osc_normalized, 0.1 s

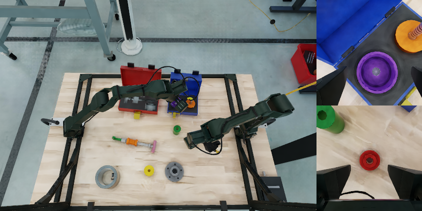R -25 -204 57, 23 13 -97, 49 -87 0, 64. L 178 -97 89, 32 -39 -86, -77 -63 1, 73. Camera -304 10 1007, 43 -1 -90, 0 -100 1

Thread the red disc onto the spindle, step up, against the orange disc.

[0.000, 0.000, 0.000, 0.000, 0.000, 0.000, -0.59, 0.000, 0.000, 0.000, 0.000, 0.000, 0.000, -0.85]
